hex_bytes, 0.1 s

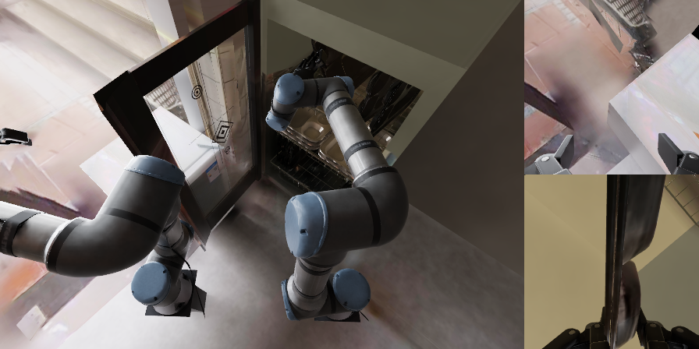R 196 503 819, 49 -26 83, -52 68 52, 32. L -725 573 459, -8 88 46, 98 -2 22, 88. Camera 1314, 0 85 53, 100 0 0

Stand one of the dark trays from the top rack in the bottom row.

7B47CF70F7EA7D9809FFE800800800800800800000
